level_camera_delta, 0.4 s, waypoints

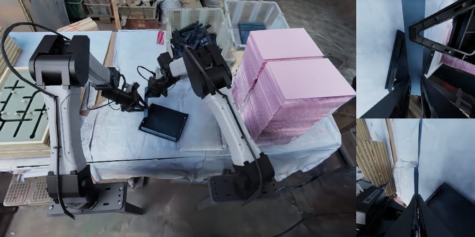R -125 678 527, -71 71 -4, 71 71 4, 5. L -133 677 453, 71 71 5, 70 -71 5, 21. Camera 768, 3 86 51, 100 -4 0

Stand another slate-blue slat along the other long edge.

R500500500500500500495 L500500500500500500532
